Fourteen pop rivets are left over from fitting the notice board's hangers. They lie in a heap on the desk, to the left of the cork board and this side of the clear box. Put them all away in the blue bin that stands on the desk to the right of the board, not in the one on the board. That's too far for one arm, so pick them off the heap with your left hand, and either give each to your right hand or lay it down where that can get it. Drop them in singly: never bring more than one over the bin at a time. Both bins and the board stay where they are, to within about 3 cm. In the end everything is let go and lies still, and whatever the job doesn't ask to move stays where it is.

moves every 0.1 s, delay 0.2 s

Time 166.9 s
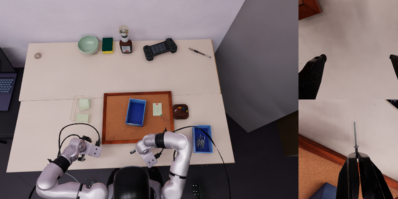C569 R495766281500600502416501446003e533694280 L422765280500600498476498403081e409695244

R541497505501507497497
R541498505501507497497
R541498506501507498497
R541498506501507498497
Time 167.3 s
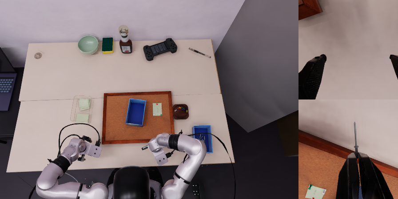C569 R510764284502600505410504456003e545692274 L422765280500600498476498403081e409695244

R542498506501507498497
R542498507502507497497
R543498507502507497497
R542498507501508497497
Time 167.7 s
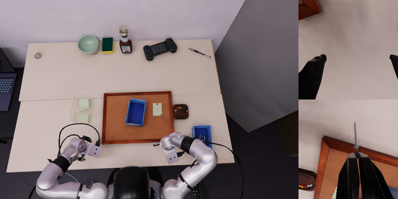C569 R524762287503600507406506466003e554692266 L422765280500600498476498403081e409695244

R543498507501508497497
R543498507501508498497
R544498507501508498497
R544500507501508498497
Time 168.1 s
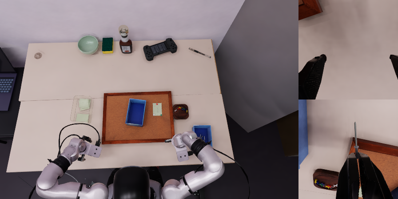C569 R538760290505599509403507477003e559692259 L422765280500600498476498403081e409695244

R544501507501509497497
R544501508502509497497
R543501509503510498497
R545501509503512498497
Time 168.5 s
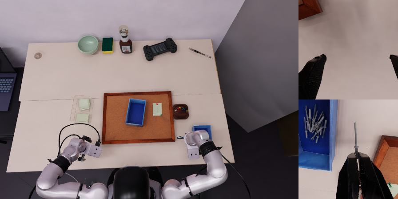C569 R552760293507599511401508488003e562693255 L422765280500600498476498403081e409695244

R544504509503513498497
R544507508504514497497
R534518505504514497497
R525526504504514498497
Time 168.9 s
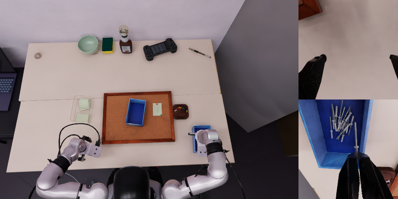C569 R566760297509599514400509503003e563695254 L422765280500600498476498403081e409695244

R513526502504512499497
R507522502504512499497
R504512501502508499514
R502506499500504499513
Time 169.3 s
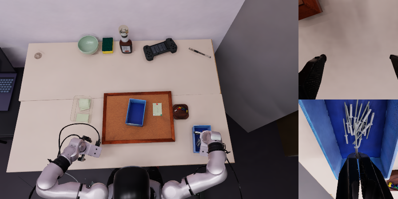C569 R573769298513598518403509521003e563697256 L422765280500600498476498403081e409695244

R503491498499501499509
R504479497
R503471496
R503470495
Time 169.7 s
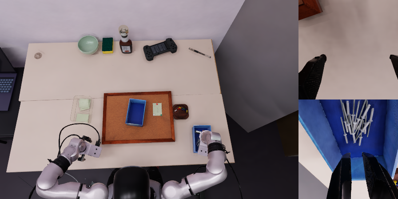C569 R573768299514597519403509524015e563697255 L422765280500600498476498403081e409695244

R503470495498500499540
R503470495498500499540
R502482496498500499540
R502494496498501500532
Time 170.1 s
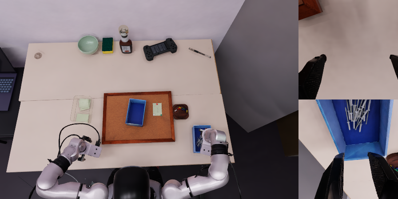C569 R573756299514597519403509524040e563694252 L422765280500600498476498403081e409695244

R502501497498501500519
R502501499499501500506
R502501499
hold
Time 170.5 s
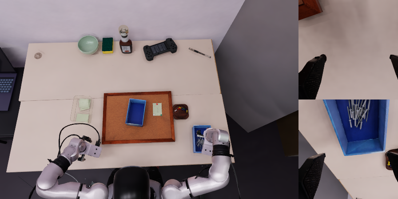C569 R574752298514597518403509524080e563693252 L422765280500600498476498403081e409695244

hold
hold
hold
hold
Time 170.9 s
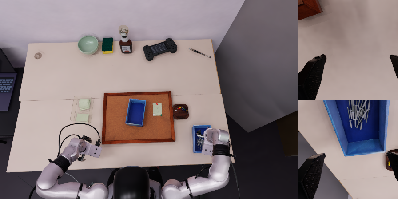C569 R574752298514598518403509524080e563693252 L422765280500600498476498403081e409695244

hold
hold
hold
hold
